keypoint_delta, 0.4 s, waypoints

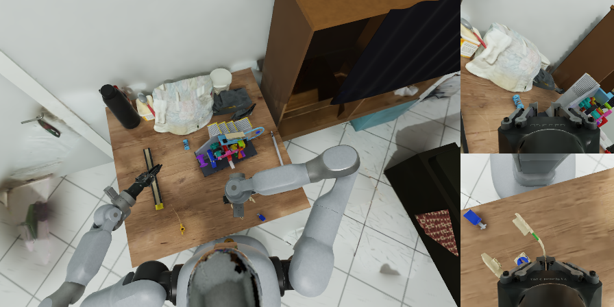R -6 1178 206, -10 99 2, -99 -10 -5, 3. L -337 1091 358, 53 25 81, 72 -64 -27, 24. Camera 1264, -1 93 36, 100 1 0

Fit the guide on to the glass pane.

R594462549410477533423465540 L500500500
